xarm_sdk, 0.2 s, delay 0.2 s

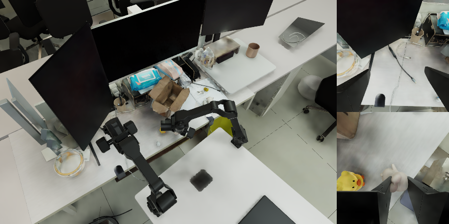R 272 -54 58, 28 -24 -93, -86 -50 -13, 19. L 352 298 300, 75 -3 -66, -2 -100 2, 85. Camera -224 422 1230, 45 -36 -82, -62 -78 0
right.set_servo_cartesian([272.2, -54.4, 57.7, -172.0, -20.1, -62.7])
right.set_gripper_position(185)
left.set_servo_cartesian([352.0, 298.0, 299.6, 178.6, -48.7, -0.3])
left.set_gripper_position(844)

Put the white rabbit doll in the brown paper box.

right.set_servo_cartesian([268.3, -65.3, 146.6, -163.5, -19.6, -52.4])
right.set_gripper_position(121)
left.set_servo_cartesian([352.1, 297.9, 299.8, 178.6, -48.7, -0.3])
